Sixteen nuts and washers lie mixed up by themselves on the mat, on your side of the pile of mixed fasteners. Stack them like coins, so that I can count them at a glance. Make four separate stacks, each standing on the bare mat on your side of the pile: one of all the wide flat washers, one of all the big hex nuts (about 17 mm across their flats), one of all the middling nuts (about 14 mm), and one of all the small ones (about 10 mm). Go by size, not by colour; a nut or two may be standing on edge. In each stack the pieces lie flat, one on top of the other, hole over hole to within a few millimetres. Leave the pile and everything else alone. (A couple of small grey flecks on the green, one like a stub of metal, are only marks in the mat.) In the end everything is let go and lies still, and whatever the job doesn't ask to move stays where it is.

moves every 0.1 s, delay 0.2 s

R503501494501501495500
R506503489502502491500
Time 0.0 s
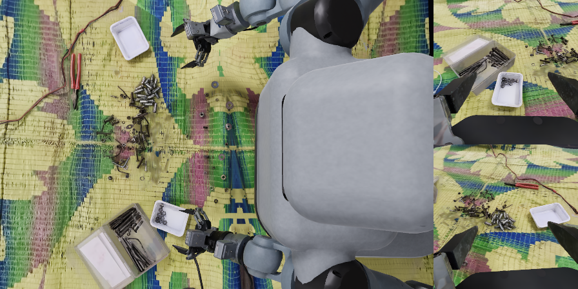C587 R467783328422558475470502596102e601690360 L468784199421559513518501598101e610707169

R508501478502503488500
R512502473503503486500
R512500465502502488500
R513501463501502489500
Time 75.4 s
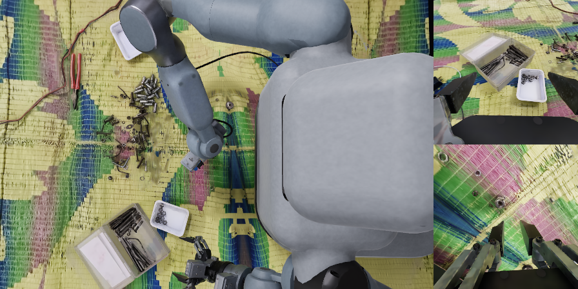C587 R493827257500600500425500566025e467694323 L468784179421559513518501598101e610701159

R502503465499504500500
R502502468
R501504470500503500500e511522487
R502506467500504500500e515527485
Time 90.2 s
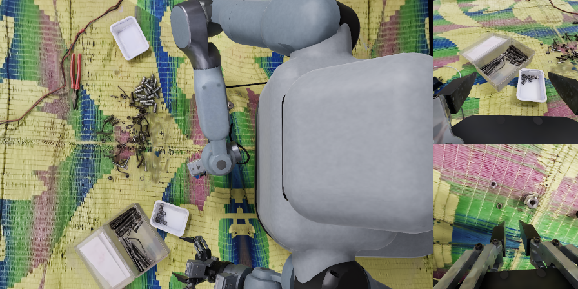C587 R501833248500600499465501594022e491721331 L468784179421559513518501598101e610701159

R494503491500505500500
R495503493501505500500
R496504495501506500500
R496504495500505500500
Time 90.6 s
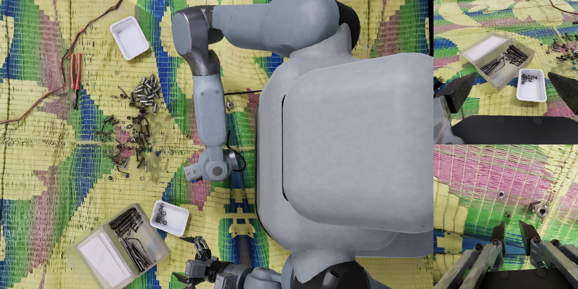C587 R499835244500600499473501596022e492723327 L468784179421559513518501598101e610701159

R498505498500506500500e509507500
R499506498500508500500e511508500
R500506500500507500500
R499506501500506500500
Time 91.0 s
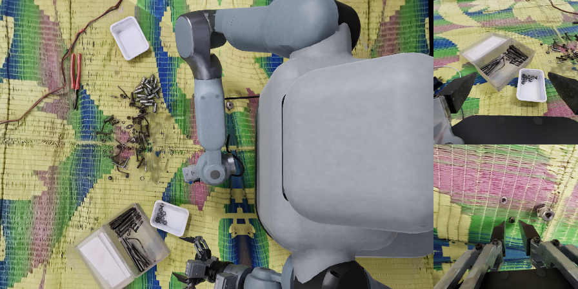C587 R498837242500600499481501598022e494725326 L468784179421559513518501598101e610701159

R499503501500503500500
R499502501
hold
hold
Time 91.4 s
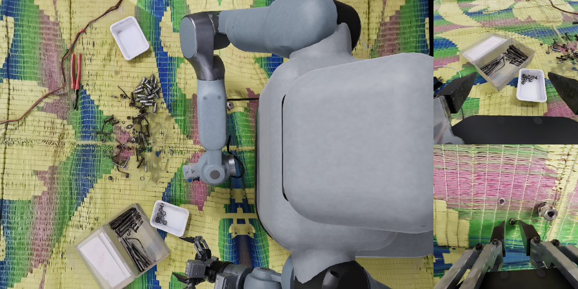C587 R498838242500600499486501599022e496726326 L468784179421559513518501598101e610701159

hold
hold
R500500499500500500478
R500499500500500500478
R501493501500500500487
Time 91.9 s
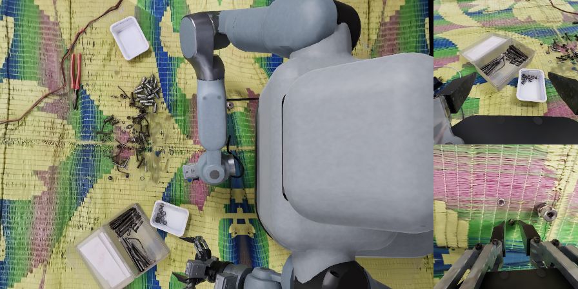C587 R498838242500600499486501599014e495726326 L468784179421559513518501598101e610701159

R501487503500500500492
R505486511500500500492
R508487519500501500492
R512490525
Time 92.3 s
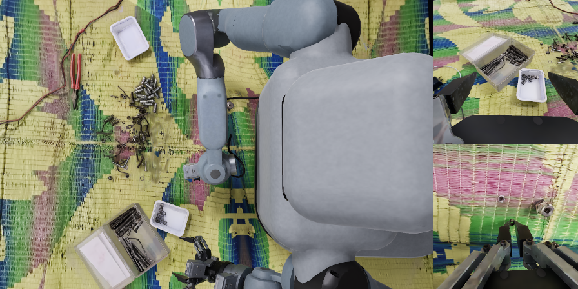C587 R499835244500600499486501599009e496725329 L468784179421559513518501598101e610701159

R514493526
R515497526
R515499523
R512500515
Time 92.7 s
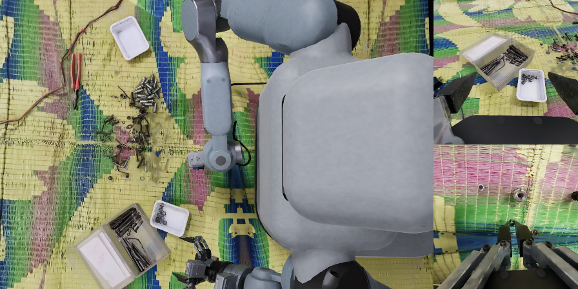C587 R503832254499600499487501599009e497723337 L468784179421559513518501598101e610701159

R510501513
R508501512
R508502513
R507502509
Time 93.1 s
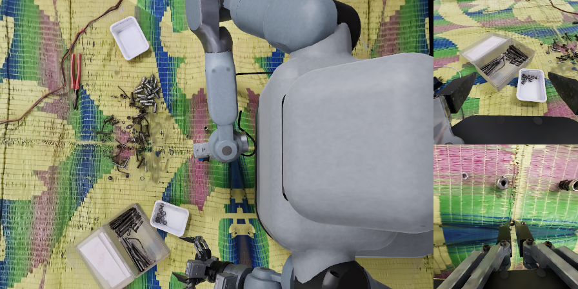C587 R506832259500600499487501599009e499721342 L468784179421559513518501598101e610701159

R506502508
R505502507
R504504506
R504505506
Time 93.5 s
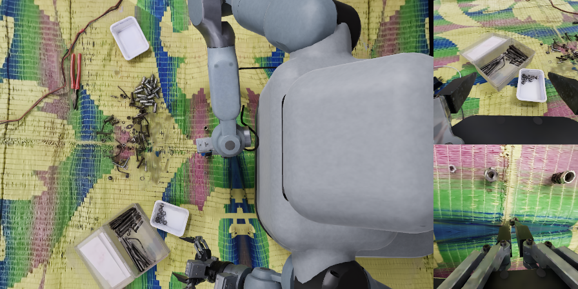C587 R508833262500600499487501599009e501720344 L468784179421559513518501598101e610701159

R503506505
R502506504
R501505503
R501503501
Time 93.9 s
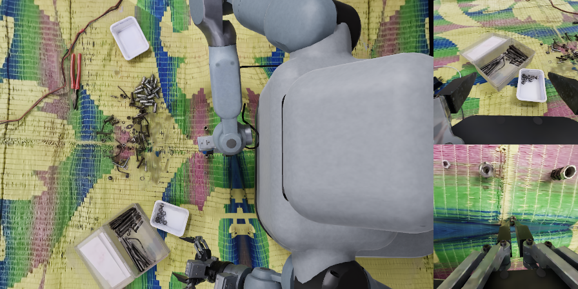C587 R509834263500600499487501599009e501720345 L468784179421559513518501598101e610701159

hold
hold
hold
hold
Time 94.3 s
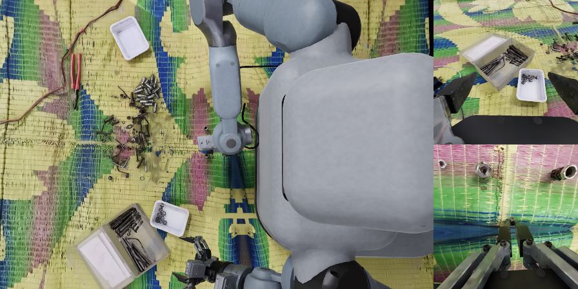C587 R509835263500600499487501599009e501721345 L468784179421559513518501598101e610701159

R501501501500499500514
R501501501500499500514
R500494500500499500512
R498487499
R493482492500498500500
R487481485500497500500
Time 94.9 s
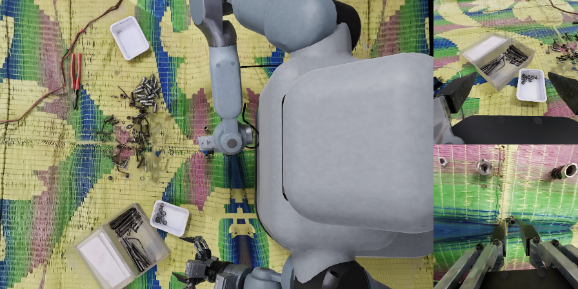C587 R509833263500600499486501599021e500720344 L468784179421559513518501598101e610701159

R479484474
R476489470499498501500
R480494478
R480499480501499501500
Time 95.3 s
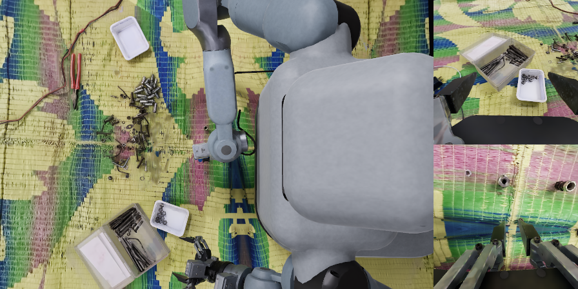C587 R504828254500600499482501598022e496720340 L468784179421559513518501598101e610701159

R478503476501498500500
R479502477
R481506483
R484509484500499500500
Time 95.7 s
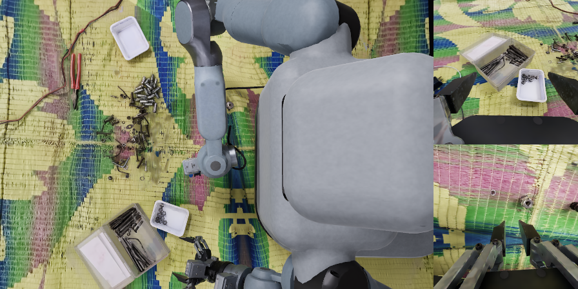C587 R497828245500600499480501598022e493722331 L468784179421559513518501598101e610701159

R486507485
R489508490500499501500
R492510492500498500500
R494508495
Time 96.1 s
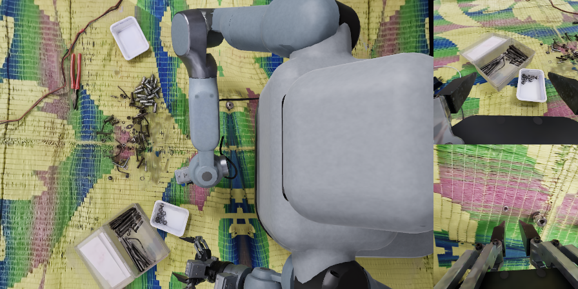C587 R492831240500600499478501598022e491723325 L468784179421559513518501598101e610701159

R496508498501498500500
R498508498
R498507499
R499507501500498500500
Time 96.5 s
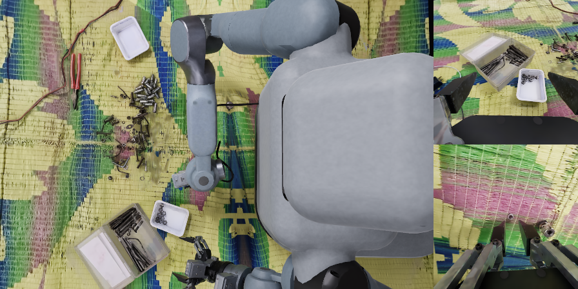C587 R490834238500600499475501597022e490724322 L468784179421559513518501598101e610701159

R500508500500497500500
R500505500e507505500
R500504500e508506501
R501504501500499500500
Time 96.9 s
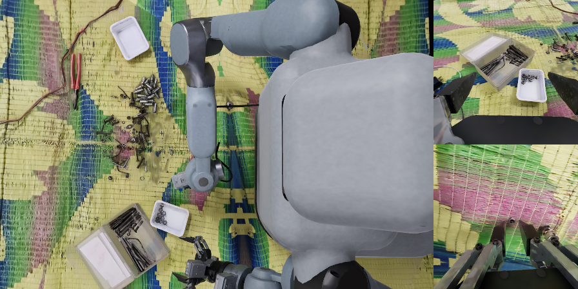C587 R490837238500600499473501596022e490724321 L468784179421559513518501598101e610701159

R499504502
R500502501
hold
hold
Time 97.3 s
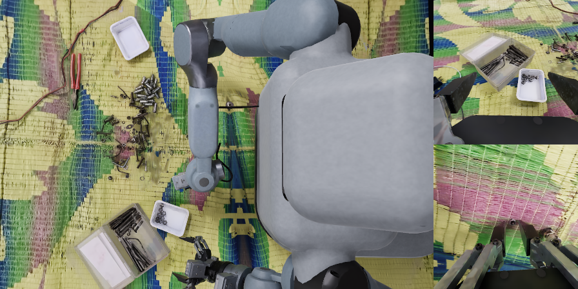C587 R490838238500600499472500596022e492725321 L468784179421559513518501598101e610701159

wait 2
R500501500500500500478
R500501500500500500478
R501494501500500500487
R501487502500500500492
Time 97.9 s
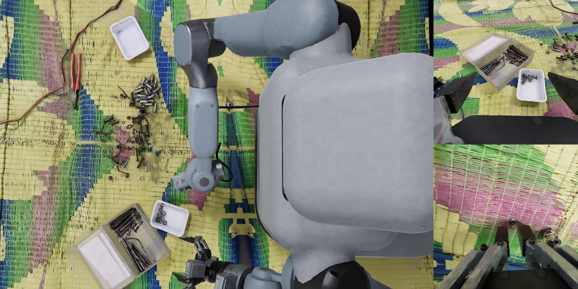C587 R490838238500600499472500596009e492725321 L468784179421559513518501598101e610701159

R506483510500501500492
R509482516500501500492e507497523
R515486522e510498527
R519490523
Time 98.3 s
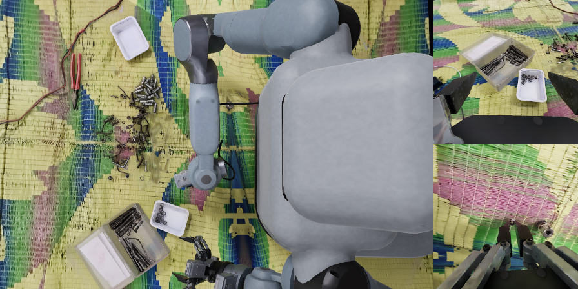C587 R493833242500600500472500596009e493724326 L468784179421559513518501598101e610701159

R520494526
R522496526
R521498525
R519499522
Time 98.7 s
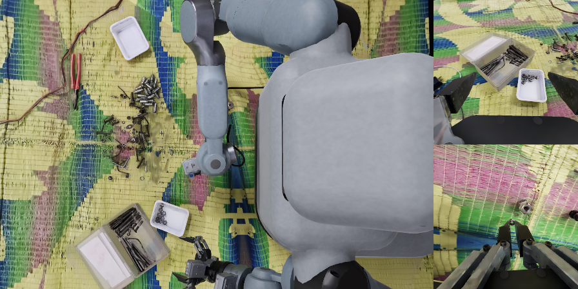C587 R500830252499600500472500596009e497723336 L468784179421559513518501598101e610701159

R513500516
R511501513
R509502511
R508502510
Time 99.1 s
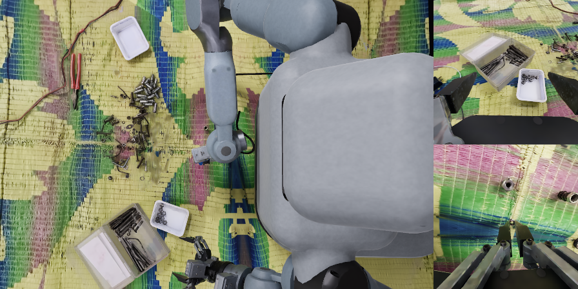C587 R505830258500600500472500596009e500721342 L468784179421559513518501598101e610701159

R506502508
R505502507
R505502506
R504504504
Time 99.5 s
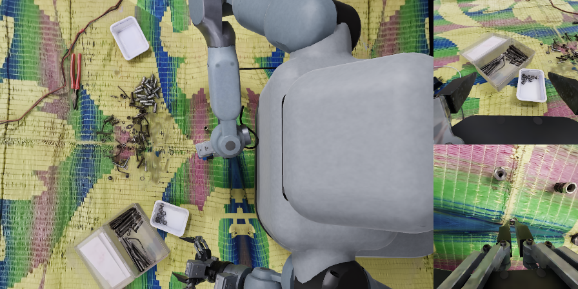C587 R508831262500600500472500596009e501721345 L468784179421559513518501598101e610701159

R503505504
R501506504
R500506504
R499504502
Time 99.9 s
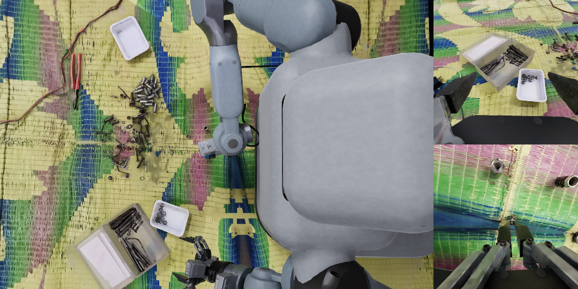C587 R509833263500600499472501596009e502721345 L468784179421559513518501598101e610701159

R500503501
hold
hold
hold
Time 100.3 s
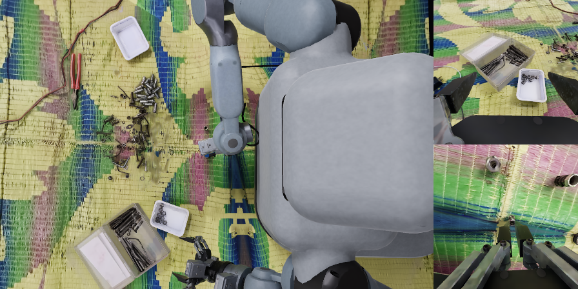C587 R509834263500600500472500596009e502721345 L468784179421559513518501598101e610701159

hold
R499500500500500500514
R499500500500500500514
R499493500500500500512
R500487500
R499477500
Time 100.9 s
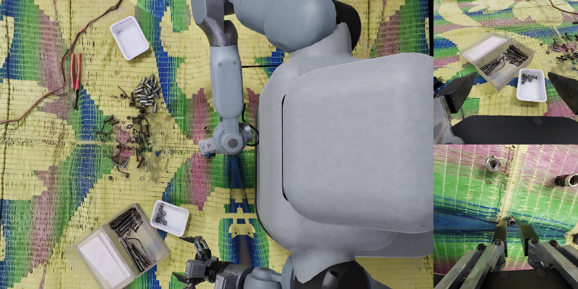C587 R509834263500600500472500596021e502721346 L468784179421559513518501598101e610701159

R498471500
R497468499499500501540
R498468499499500500540
R498467500499500500540
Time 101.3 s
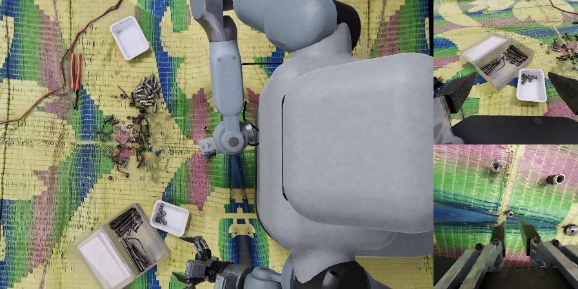C587 R510824263500600500471500596032e501718348 L468784179421559513518501598101e610701159

R496467499499500501540
R498469499500501500539
R498470499500501500526
R497481499499500501511
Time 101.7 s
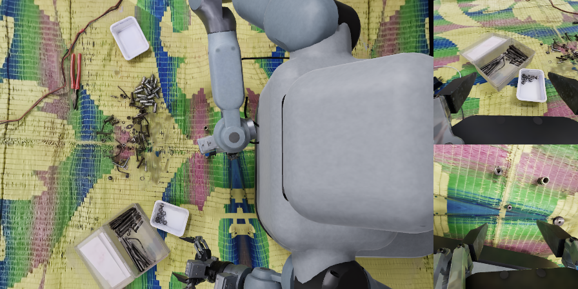C587 R510812264501600500472500596090e500715351 L468784179421559513518501598101e610701159

R497493499
R498499501e496497500
R498499501
hold
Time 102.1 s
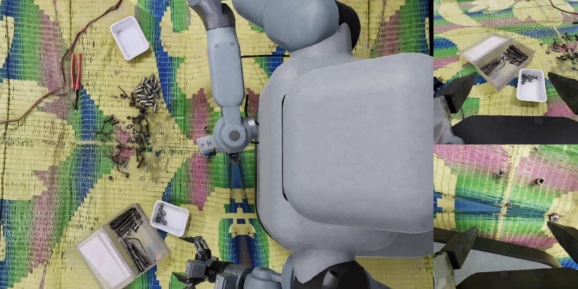C587 R509807263500600499472501596101e499714352 L468784179421559513518501598101e610701159

hold
hold
hold
hold
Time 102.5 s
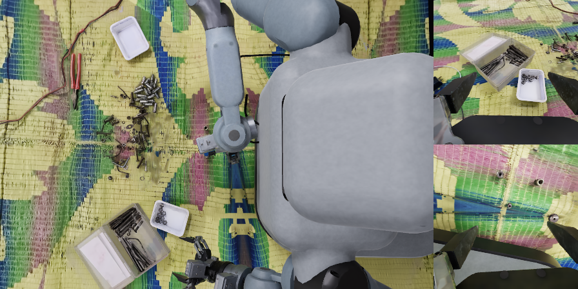C587 R509807263500600499472501596101e498713352 L468784179421559513518501598101e610701159

hold
hold
hold
hold
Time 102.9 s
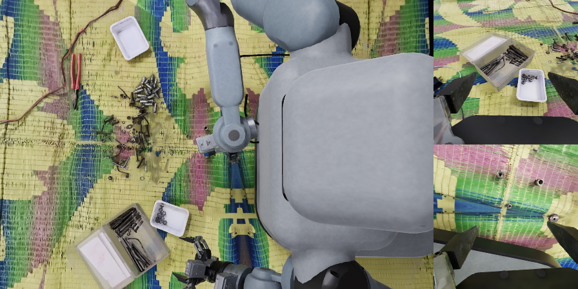C587 R509807263500600499472501596101e498713352 L468784179421559513518501598101e610701159

hold
hold
hold
hold
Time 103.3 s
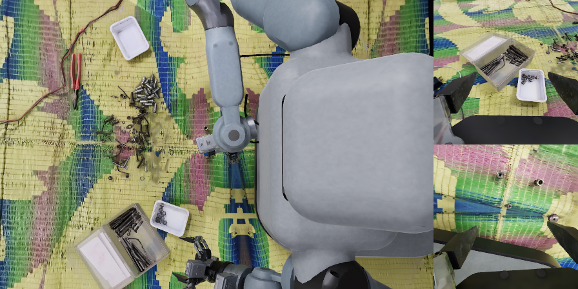C587 R509807263500600499472501596101e498713352 L468784179421559513518501598101e610701159

hold
hold
hold
hold
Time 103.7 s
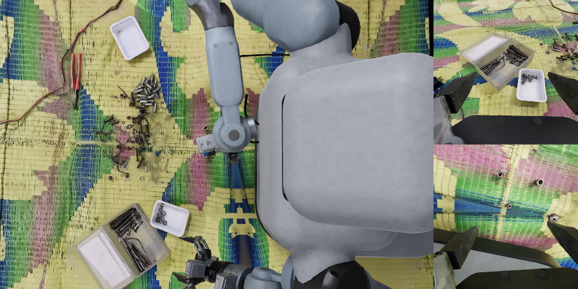C587 R509807263500600499472501596101e498713352 L468784179421559513518501598101e610701159

done
